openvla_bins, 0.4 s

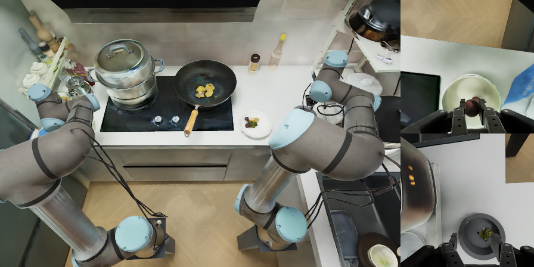R 572 -128 1080, 22 48 85, -97 9 21, 55. L -632 -67 1159, 0 31 95, -99 12 -4, 23. Camera 1067, 0 -50 -87

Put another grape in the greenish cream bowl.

128 128 128 128 128 128 163 132 133 142 128 128 128 68
